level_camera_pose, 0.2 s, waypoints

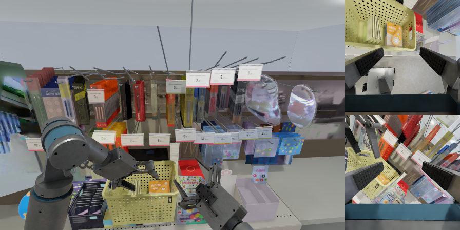R 49 355 448, -40 8 91, 69 -63 36, 93. L -87 430 466, 39 79 47, 88 -47 7, 89. Base. Camera 745, 1 34 94, 100 -2 0
R512589362460508591569437536093 L478608366539579547588453507089 B500500500

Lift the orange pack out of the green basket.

L478607366539579547588453507088 B510503497
